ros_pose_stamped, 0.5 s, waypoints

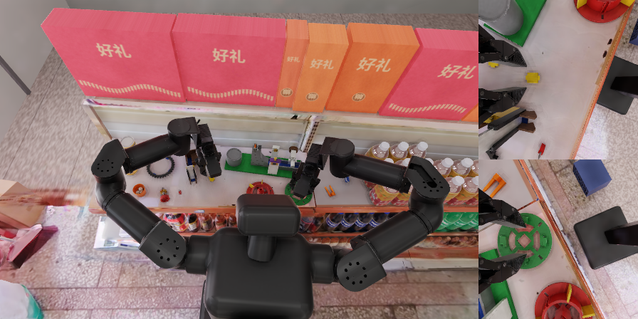R 358 -181 31, -1 1 -100, 37 93 0, 48. L 412 207 36, 0 0 -100, -40 92 0, 38. Camera -167 46 1088, 53 3 -85, 8 -100 1
right_pose: {position: {x: 0.3578, y: -0.1811, z: 0.0311}, orientation: {x: -0.190, y: -0.982, z: -0.003, w: 0.004}}
right_gripper: {position: 0.0481}
left_pose: {position: {x: 0.4119, y: 0.2072, z: 0.0364}, orientation: {x: -0.202, y: 0.979, z: 0.000, w: 0.000}}
left_gripper: {position: 0.0376}

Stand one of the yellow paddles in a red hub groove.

right_pose: {position: {x: 0.3579, y: -0.1811, z: 0.0310}, orientation: {x: -0.190, y: -0.982, z: -0.003, w: 0.004}}
right_gripper: {position: 0.0488}
left_pose: {position: {x: 0.4124, y: 0.2085, z: 0.0099}, orientation: {x: -0.203, y: 0.979, z: 0.001, w: 0.000}}
left_gripper: {position: 0.0382}
